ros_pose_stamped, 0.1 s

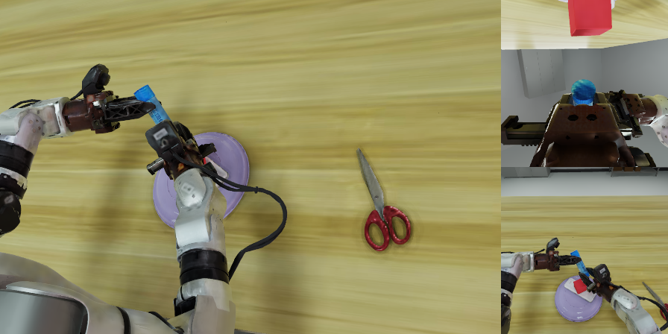R 328 -18 153, 73 66 -16, -66 75 8, 23. L 357 7 184, 28 -93 -24, 61 36 -70, 25. Camera 2 -504 733, 37 46 -81, 22 -89 -40
right_pose: {position: {x: 0.3275, y: -0.0182, z: 0.1526}, orientation: {x: -0.246, y: 0.721, z: 0.258, w: 0.594}}
right_gripper: {position: 0.0228}
left_pose: {position: {x: 0.3573, y: 0.0069, z: 0.1836}, orientation: {x: 0.185, y: 0.765, z: -0.534, w: 0.309}}
left_gripper: {position: 0.0255}

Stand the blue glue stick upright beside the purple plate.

right_pose: {position: {x: 0.3262, y: -0.0182, z: 0.1534}, orientation: {x: -0.250, y: 0.720, z: 0.262, w: 0.593}}
right_gripper: {position: 0.0615}
left_pose: {position: {x: 0.3582, y: 0.0084, z: 0.1823}, orientation: {x: 0.182, y: 0.766, z: -0.532, w: 0.312}}
left_gripper: {position: 0.0000}
